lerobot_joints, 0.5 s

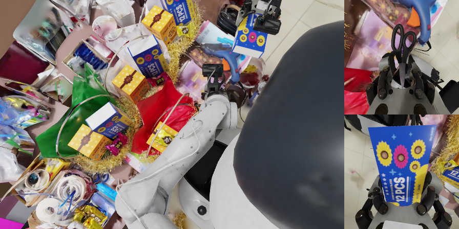R joints 82 -40 -120 -107 -83 -36 -41, 238 -418 214, -14 37 -92, 94 34 0, 104. L joints 34 -93 10 -88 27 39 -41, 218 -213 74, 20 -49 -85, -82 -55 13, 31. Camera 219 69 975, 9 -12 -99, -82 -58 0
{"right_j1.pos": 82.2, "right_j2.pos": -39.7, "right_j3.pos": -120.2, "right_j4.pos": -107.2, "right_j5.pos": -83.4, "right_j6.pos": -35.6, "right_j7.pos": -40.6, "right_grip.pos": 87, "left_j1.pos": 33.8, "left_j2.pos": -93.2, "left_j3.pos": 10.5, "left_j4.pos": -88.2, "left_j5.pos": 26.7, "left_j6.pos": 39.2, "left_j7.pos": -41.3, "left_grip.pos": 26}

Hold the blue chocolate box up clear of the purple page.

{"right_j1.pos": 82.1, "right_j2.pos": -40.0, "right_j3.pos": -120.2, "right_j4.pos": -107.2, "right_j5.pos": -83.3, "right_j6.pos": -35.3, "right_j7.pos": -40.6, "right_grip.pos": 81, "left_j1.pos": 44.6, "left_j2.pos": -102.4, "left_j3.pos": 6.0, "left_j4.pos": -69.4, "left_j5.pos": 36.9, "left_j6.pos": 52.7, "left_j7.pos": -36.6, "left_grip.pos": 21}
